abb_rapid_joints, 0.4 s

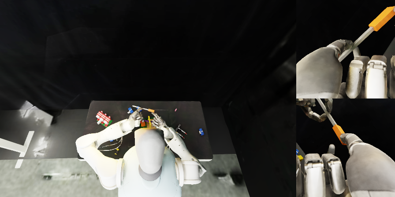R joints 15 -26 57 101 -22 -23 -11, 497 -43 200, 58 71 40, -48 -9 87, 25, tips -37 -79 202, -32 -108 200, -18 -76 102, 2 -77 94, 20 -85 82. L joints 69 -49 0 103 37 -28 14, 533 51 234, 60 -75 28, 33 -8 -94, 7, tips -41 92 190, -41 106 191, -20 77 100, 0 79 94, 18 86 83. Camera -91 25 1366, 54 -2 -84, -2 -100 1
T_ROB_R: MoveAbsJ [14.7,-26.0,56.6,101.0,-21.8,-22.6,-10.7], vmax, fine, tool0;
T_ROB_R: g_MoveTo 25.1;
T_ROB_R: Set_thumb [-36.7,-78.6,201.5];
T_ROB_R: Set_index [-32.0,-108.0,200.1];
T_ROB_R: Set_middle [-17.6,-75.6,101.6];
T_ROB_R: Set_ring [2.4,-77.5,93.7];
T_ROB_R: Set_little [20.0,-85.0,82.0];
T_ROB_L: MoveAbsJ [69.2,-49.0,-0.1,103.4,36.7,-28.0,14.1], vmax, fine, tool0;
T_ROB_L: g_MoveTo 6.5;
T_ROB_L: Set_thumb [-40.7,91.8,190.0];
T_ROB_L: Set_index [-40.7,105.7,190.7];
T_ROB_L: Set_middle [-20.5,77.3,100.1];
T_ROB_L: Set_ring [-0.4,79.2,94.0];
T_ROB_L: Set_little [17.9,85.9,82.7];

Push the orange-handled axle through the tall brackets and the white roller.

T_ROB_R: MoveAbsJ [14.4,-25.9,56.7,101.3,-21.6,-22.7,-10.6], vmax, fine, tool0;
T_ROB_R: g_MoveTo 27.3;
T_ROB_R: Set_thumb [-36.6,-78.7,201.5];
T_ROB_R: Set_index [-31.9,-107.7,200.0];
T_ROB_L: MoveAbsJ [69.2,-49.0,-0.3,103.2,36.5,-28.1,13.7], vmax, fine, tool0;
T_ROB_L: g_MoveTo 0.0;
T_ROB_L: Set_index [-40.5,105.1,190.4];
T_ROB_L: Set_middle [-20.5,77.4,100.0];
T_ROB_L: Set_ring [-0.5,79.2,93.9];
